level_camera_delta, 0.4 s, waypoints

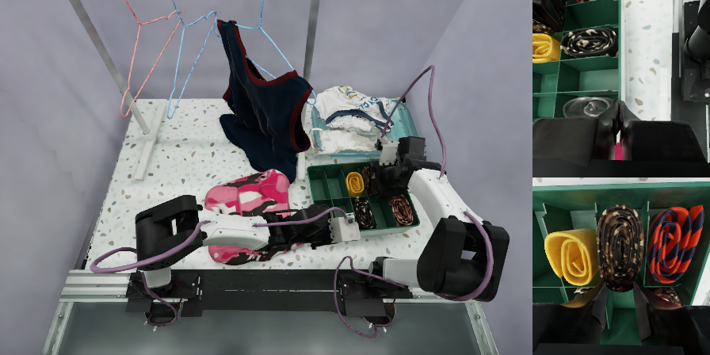R 354 772 384, -5 90 44, 100 1 9, 36. L 198 763 239, 85 50 17, 10 17 -98, 3. Camera 854, 0 87 48, 100 0 0

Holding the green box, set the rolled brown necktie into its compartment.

R501507506500501500494 L500500500500500500497
